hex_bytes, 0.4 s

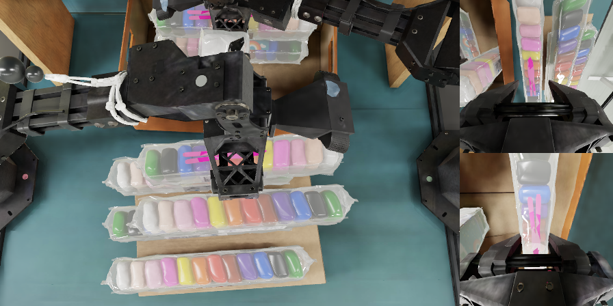R -4 659 436, 0 96 29, 4 -29 96, 40. L 0 527 148, 1 100 -1, 5 -1 -100, 64. Camera 795, -1 96 27, 100 1 0

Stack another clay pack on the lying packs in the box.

7FA7FA809800800800FFF800800800800800800000
